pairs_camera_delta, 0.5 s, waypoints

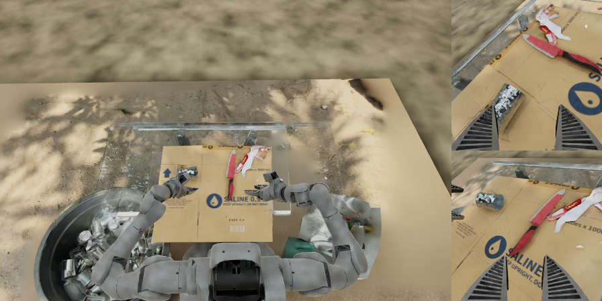R 132 199 1321, -52 7 85, 80 -29 52, 58. L -190 165 1368, 29 -6 95, 64 76 -15, 98. Camera 1377, 0 -54 -84

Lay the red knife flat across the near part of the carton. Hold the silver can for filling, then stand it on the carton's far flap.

R: position x=-40 y=-32 z=+50 rotation rx=-8.7 ry=+7.0 rz=+2.0 grip=+1 | L: position x=+1 y=-31 z=+26 rotation rx=-5.9 ry=-3.2 rz=+12.7 grip=+1
